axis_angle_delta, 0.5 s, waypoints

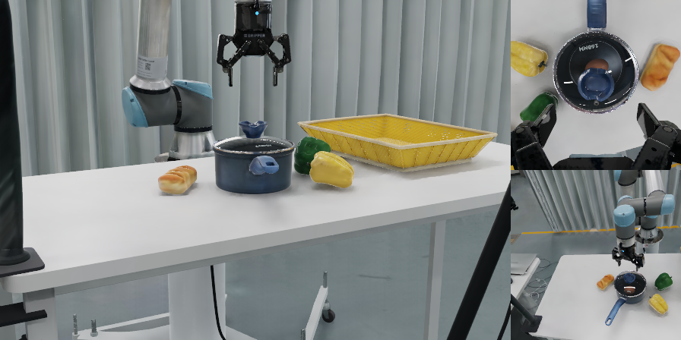R 586 208 211, 0 0 -100, 18 -98 0, 88. Camera 1914 269 342, -97 -4 -23, -4 100 0

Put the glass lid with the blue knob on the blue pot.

done
